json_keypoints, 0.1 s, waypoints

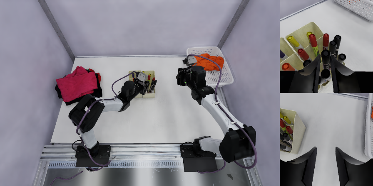R 385 -213 231, 88 21 -43, 23 -97 0, 35. L 388 -17 156, 75 -64 -16, -65 -76 1, 18. Camera -160 16 970, 51 1 -86, 0 -100 -2
{"right": {"points": [279.1, -237.5, 282.4, 378.3, -185.8, 231.1, 391.0, -239.3, 231.2]}, "left": {"points": [298.2, 59.7, 174.6, 375.8, -32.0, 156.2, 400.6, -2.9, 155.7]}}

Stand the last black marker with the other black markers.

{"right": {"points": [279.3, -237.3, 283.2, 378.3, -185.4, 231.3, 391.2, -239.7, 231.7]}, "left": {"points": [302.4, 58.1, 181.2, 381.9, -33.3, 174.9, 404.4, -7.1, 174.9]}}
